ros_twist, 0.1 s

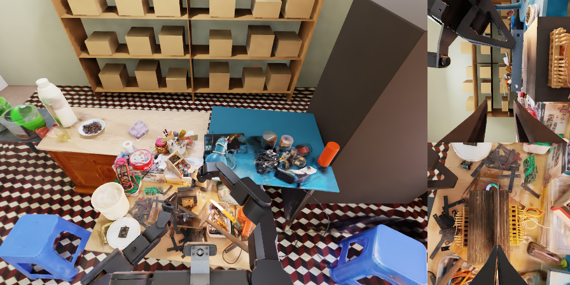R 535 65 300, -3 53 -85, 100 5 0, 1. L 469 149 313, 96 -29 0, 0 0 -100, 31. Camera -96 -25 1340, 68 -2 -73, -1 -100 2

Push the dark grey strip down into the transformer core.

right_twist: {linear: {x: -0.004, y: 0.003, z: -0.012}, angular: {x: 0.00, y: -0.02, z: 0.08}}
right_gripper: {position: 0.000}
left_twist: {linear: {x: 0.000, y: 0.000, z: 0.000}, angular: {x: 0.00, y: 0.00, z: 0.00}}
left_gripper: {position: 0.031}
